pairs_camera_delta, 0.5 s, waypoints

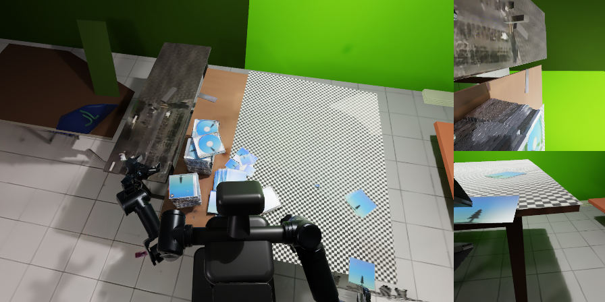R 638 666 1170, 32 -48 82, -15 83 54, 41. L -400 40 1339, 36 -64 68, 93 31 -20, 107. Camera 1365, -1 -49 -87

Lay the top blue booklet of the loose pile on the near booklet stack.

R: position x=+9 y=-12 z=+15 rotation rx=+0.9 ry=-0.1 rz=+0.3 grip=+1
